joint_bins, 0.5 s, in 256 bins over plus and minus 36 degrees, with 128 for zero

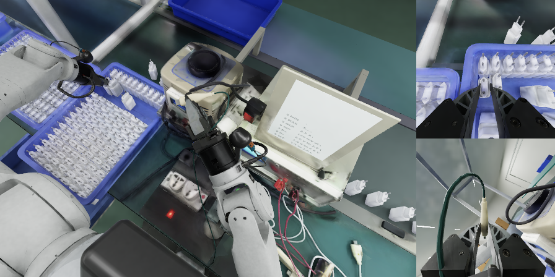R joints -89 -75 48 -125 76 13 4, 326 166 380, 43 82 38, 60 5 -80, 14. L joints 112 -11 -96 -66 -62 35 -29, 386 634 72, 50 2 -86, 3 -100 0, 21. Camera 120 -14 763, 36 23 -91, 54 -84 0

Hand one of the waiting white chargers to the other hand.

128 128 128 128 128 128 128 0 128 128 128 128 127 129 130 0
